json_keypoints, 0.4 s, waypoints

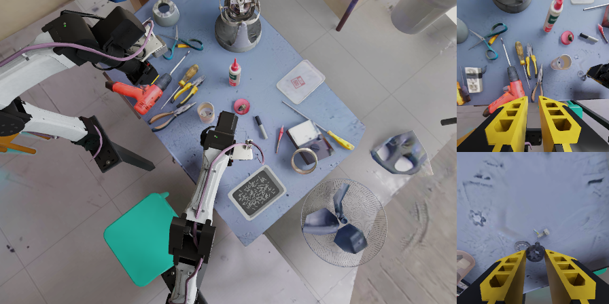R 350 10 36, 3 3 -100, -47 -88 -4, 27. L 298 296 233, 37 -3 -93, 11 -99 8, 16. Camera 279 -132 903, 11 16 -98, 83 -56 0
{"right": {"points": [346.3, 6.7, 156.3, 361.4, 30.5, 37.4, 339.5, -10.6, 35.5]}, "left": {"points": [253.2, 300.3, 344.2, 300.0, 278.6, 234.4, 296.0, 313.9, 231.5]}}

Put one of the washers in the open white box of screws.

{"right": {"points": [345.2, 3.6, 174.8, 362.0, 29.4, 56.9, 342.3, -7.6, 53.5]}, "left": {"points": [253.4, 300.4, 344.3, 299.9, 278.8, 234.4, 296.0, 313.7, 231.5]}}
